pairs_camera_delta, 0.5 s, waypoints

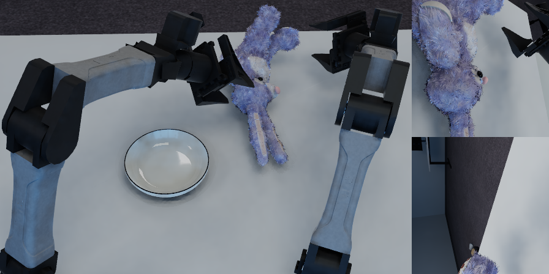R 262 -231 1280, -40 -39 83, 18 86 48, 74. L 65 -93 1112, 68 3 73, 68 -39 -62, 73. Camera 913, 0 -67 -74

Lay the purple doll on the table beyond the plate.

R: position x=+4 y=-14 z=-19 rotation rx=+2.6 ry=+2.0 rz=-1.3 grip=-1 | L: position x=+0 y=+2 z=-8 rotation rx=+0.4 ry=+1.0 rz=+1.0 grip=+1
